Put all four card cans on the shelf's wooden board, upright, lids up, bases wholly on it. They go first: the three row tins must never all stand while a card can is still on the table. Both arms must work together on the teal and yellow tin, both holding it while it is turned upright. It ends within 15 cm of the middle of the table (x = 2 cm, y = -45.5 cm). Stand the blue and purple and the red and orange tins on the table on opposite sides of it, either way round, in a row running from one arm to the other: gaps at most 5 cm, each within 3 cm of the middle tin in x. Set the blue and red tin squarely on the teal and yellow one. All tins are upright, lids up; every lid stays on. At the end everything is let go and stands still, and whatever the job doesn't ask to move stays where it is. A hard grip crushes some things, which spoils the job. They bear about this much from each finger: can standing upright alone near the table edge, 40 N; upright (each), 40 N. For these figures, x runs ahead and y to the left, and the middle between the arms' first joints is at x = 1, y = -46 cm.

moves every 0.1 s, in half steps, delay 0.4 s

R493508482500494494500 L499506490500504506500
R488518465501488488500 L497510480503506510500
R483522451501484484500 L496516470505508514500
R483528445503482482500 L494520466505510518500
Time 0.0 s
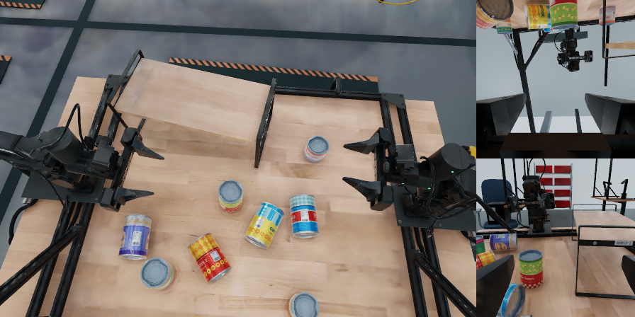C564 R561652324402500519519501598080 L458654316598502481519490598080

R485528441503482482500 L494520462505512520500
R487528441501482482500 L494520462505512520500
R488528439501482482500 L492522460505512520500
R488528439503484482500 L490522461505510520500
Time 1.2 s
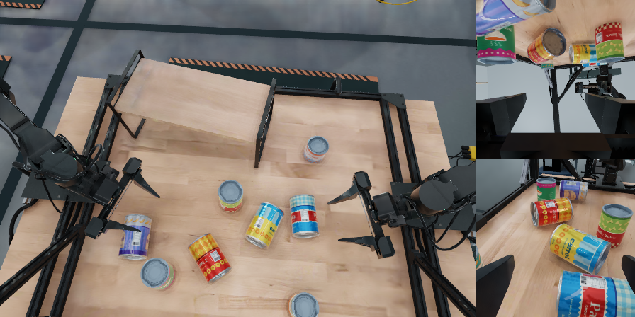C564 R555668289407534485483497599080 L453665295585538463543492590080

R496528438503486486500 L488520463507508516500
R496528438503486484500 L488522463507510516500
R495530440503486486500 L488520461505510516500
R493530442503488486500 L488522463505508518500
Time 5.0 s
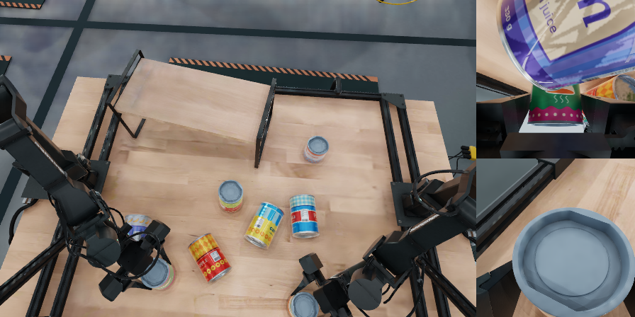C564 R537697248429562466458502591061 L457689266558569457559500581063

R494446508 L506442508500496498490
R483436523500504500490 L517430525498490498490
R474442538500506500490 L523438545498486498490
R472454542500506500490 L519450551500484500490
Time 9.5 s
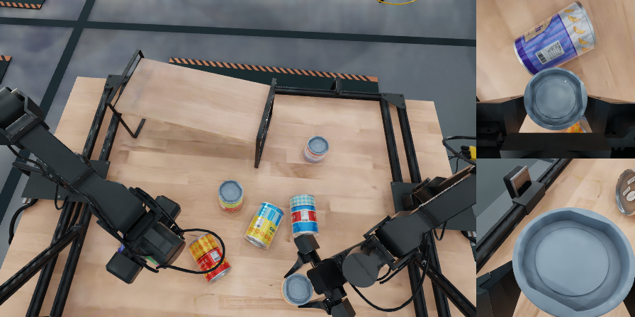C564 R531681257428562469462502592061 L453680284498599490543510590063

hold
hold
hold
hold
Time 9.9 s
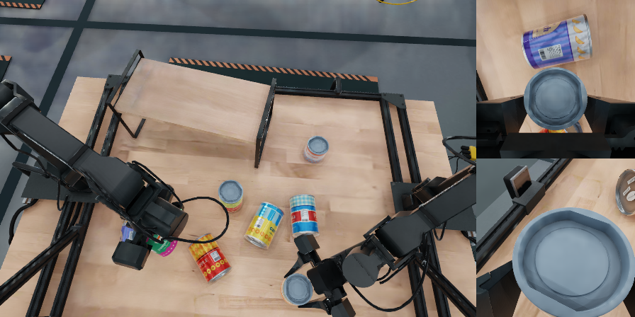C564 R531681257428562469462502592061 L453676287498599484526516595063

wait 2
R496484506 L500486506498490500490
R491470517500502500490 L501474510494480502490
R487464525500504500490 L503470520490468503490
R486466529 L502474526488462505490
R482470533500504500490 L502476530488460505490
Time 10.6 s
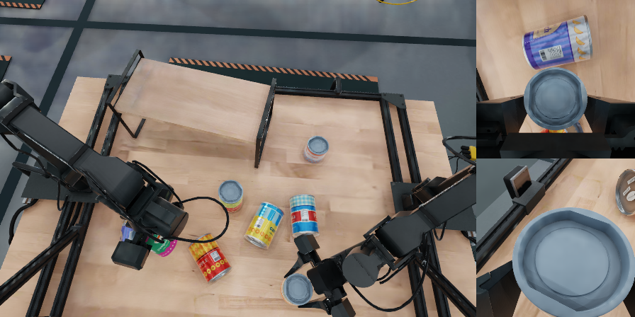C564 R531680257428562469462502593061 L453676287498599483525517595063

R480474537500504500490 L502478532488462505490
R480478539500504500490 L502480534488462505490
R482480541500504500490 L502482536488462505490
R480482541500504500490 L500484536488460505490
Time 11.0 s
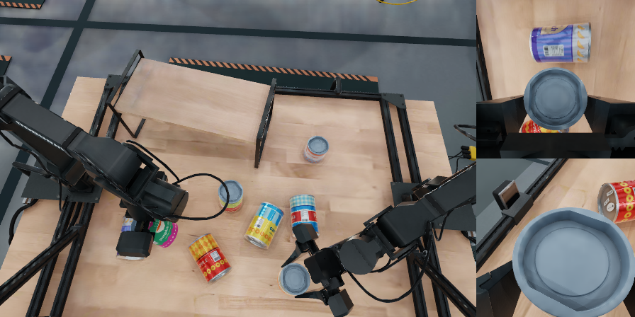C564 R528674263427562471465502594061 L453670292500597476501524597063

R480484541500504500490 L500484536488462505490
R480484541500504500490 L500484538488462505490
R480484541 L500484538488462505490
R480484541500504500490 L502486538488460505490
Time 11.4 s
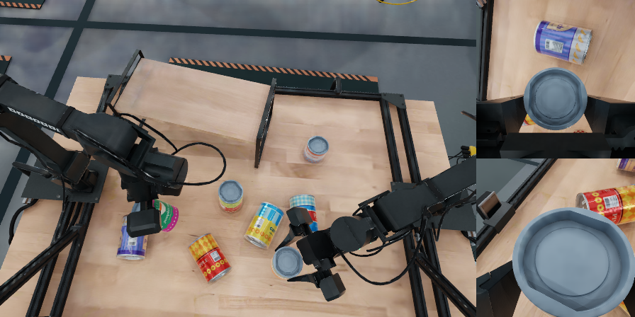C564 R523669273426562474468502595061 L453666299505595469471532590063

R480484543 L502486540488460505490
R480486543502504500490 L500486540488462505490
R480486543502504500490 L500486540488462505490
R480486543500504500490 L500486540488460503490
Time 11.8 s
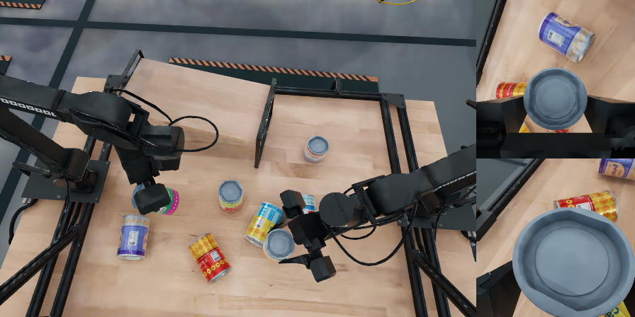C564 R519666281425562476471502596061 L453663307512592463447537576063

R480486541500504502490 L500488538488460503490
R480488543 L500486540488462503490
R480486543500504500490 L500486538488462505490
R482486543 L500486540488460505490
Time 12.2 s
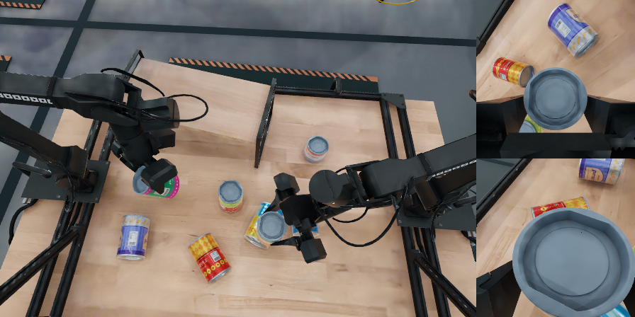C564 R515663290424562479474501597061 L454660315520590461428541556063

R480486541500504500490 L500486540488460503490
R482488543 L498486540486462503490
R482488543500504500490 L498486540486462503490
R482486543500504500490 L498488540488462503490
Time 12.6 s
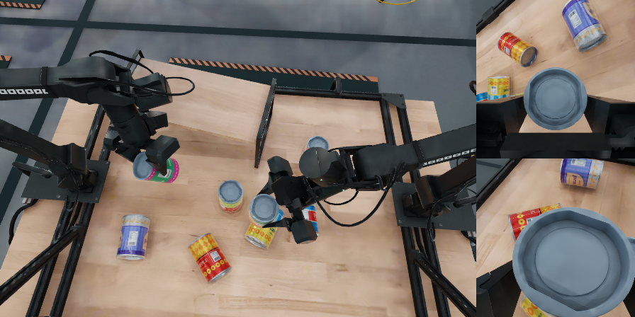C564 R512661298424562481477502597061 L454657321527588460416542534063

R482488543 L500486542488460503490
R481488545500504500490 L498486540488462503490
R482488543500504502490 L496486542488462501490
R482488543 L496488542488462501490
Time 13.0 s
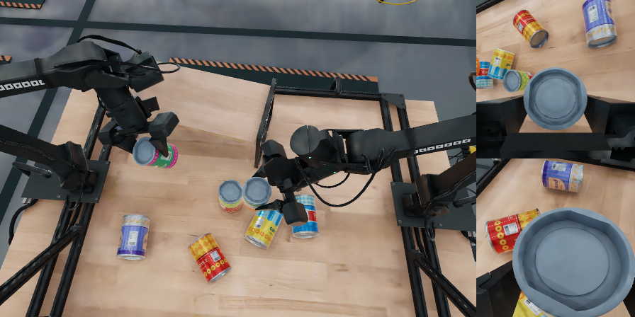C564 R508659307423562483480501598061 L453655329536585461409542507063

R483488545502502500490 L497488544488460503490
R483488545502504500490 L496488542486460503490
R484488543 L496486542486462501490
R484488543500504502490 L497488544486462501490
